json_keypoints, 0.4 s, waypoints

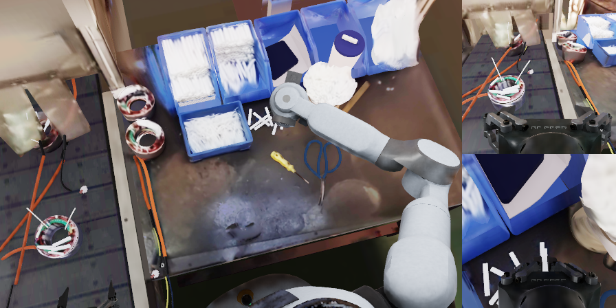R 562 -326 16, 25 -22 -94, -66 -76 0, 10. L 304 348 167, 78 -21 -59, -27 -96 -2, 102. Camera 111 64 1253, 31 -14 -94, -42 -91 0
{"right": {"points": [532.1, -299.8, 128.8, 572.2, -315.2, 15.8, 552.8, -337.6, 15.8]}, "left": {"points": [210.1, 373.1, 237.7, 287.9, 289.6, 166.2, 320.4, 407.0, 168.4]}}

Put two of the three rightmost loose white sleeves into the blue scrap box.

{"right": {"points": [538.7, -273.2, 205.1, 576.9, -292.1, 92.5, 563.8, -307.2, 92.4]}}
